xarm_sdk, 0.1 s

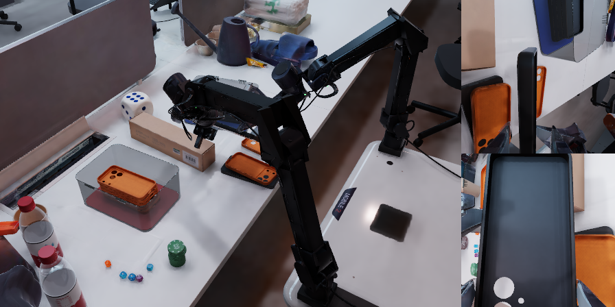R 337 22 145, 55 57 -61, -1 -72 -69, 81. L 409 64 175, 12 -71 -69, 2 -70 72, 34. Camera -120 866 853, 40 -66 -63, -85 -52 0
right.set_servo_cartesian([337.5, 22.0, 145.2, -131.5, -23.1, -24.9])
right.set_gripper_position(777)
left.set_servo_cartesian([409.0, 64.4, 174.9, 134.0, -4.1, 5.9])
left.set_gripper_position(330)

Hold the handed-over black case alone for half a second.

right.set_servo_cartesian([337.6, 22.2, 145.6, -131.5, -23.1, -24.9])
right.set_gripper_position(646)
left.set_servo_cartesian([411.0, 60.9, 167.4, 134.4, -4.0, 6.2])
left.set_gripper_position(326)
